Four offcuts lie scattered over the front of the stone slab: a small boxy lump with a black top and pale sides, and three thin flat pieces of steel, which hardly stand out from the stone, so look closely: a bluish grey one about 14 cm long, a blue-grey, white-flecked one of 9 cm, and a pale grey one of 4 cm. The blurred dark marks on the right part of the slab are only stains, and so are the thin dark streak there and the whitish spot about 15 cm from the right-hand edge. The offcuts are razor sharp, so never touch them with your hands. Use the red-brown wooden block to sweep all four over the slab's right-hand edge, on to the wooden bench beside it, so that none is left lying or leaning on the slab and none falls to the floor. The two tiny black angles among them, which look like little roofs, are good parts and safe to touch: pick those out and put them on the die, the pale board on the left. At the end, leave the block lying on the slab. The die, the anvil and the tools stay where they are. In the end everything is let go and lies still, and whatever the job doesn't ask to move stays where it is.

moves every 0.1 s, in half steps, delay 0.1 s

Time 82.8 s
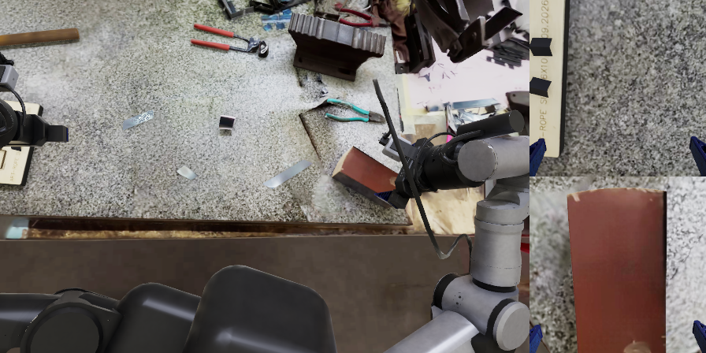C573 R598695304473595516550500586103e612647234 L409686315498597526600500505102e384622241

R485548507498500500493e503500495
R496530501
R496512503502500500470
R498506500500500500472
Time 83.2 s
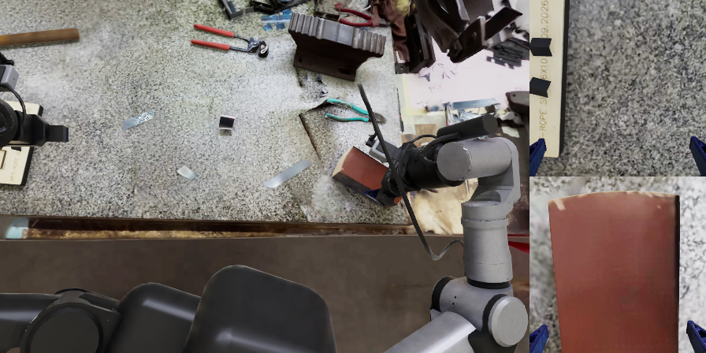C573 R595703306473595515551500586089e612648234 L409686315498597526600500505102e384622241

R500502500500500498484
hold
hold
hold
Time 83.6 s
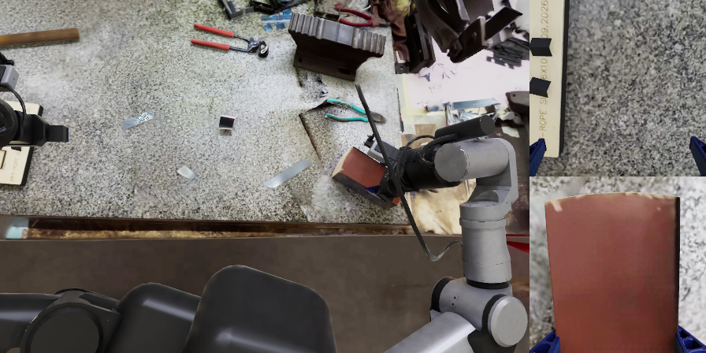C573 R595704306473595516551500586072e612649234 L409686315498597526600500505102e384622241

R500500500500500500506
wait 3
R496486499
R490474500500502500500
R460468503500512500500
R434470503502520502500
